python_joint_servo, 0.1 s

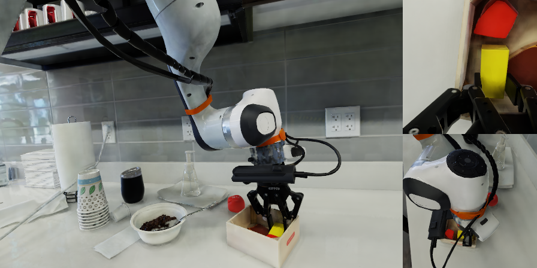R joints -13 24 -11 -127 -5 153 -12, 504 -241 33, -1 -12 -99, 13 98 -12, 30. Camera -17 -312 333, 88 46 -11, 46 -89 -7
arm.servo_j([-0.228, 0.420, -0.187, -2.225, -0.079, 2.675, -0.208])
arm.gripper.move(0.030)

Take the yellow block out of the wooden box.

arm.servo_j([-0.210, 0.312, -0.204, -2.251, -0.105, 2.589, -0.192])
arm.gripper.move(0.000)
